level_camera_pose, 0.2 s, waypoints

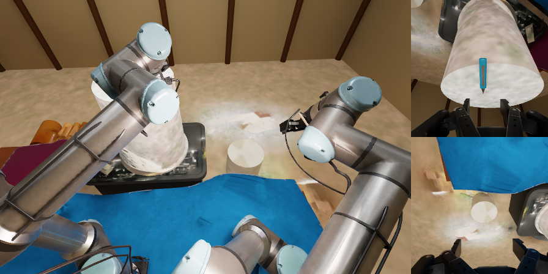R 318 508 497, -1 87 50, -100 0 -2, 88. L -225 366 658, -36 64 67, -88 1 -48, 56. Camera 945, -1 73 68, 100 2 0
R579627374499587550400500498088 L444592414464564567412501452056

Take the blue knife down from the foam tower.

L444592415464564567412501452056
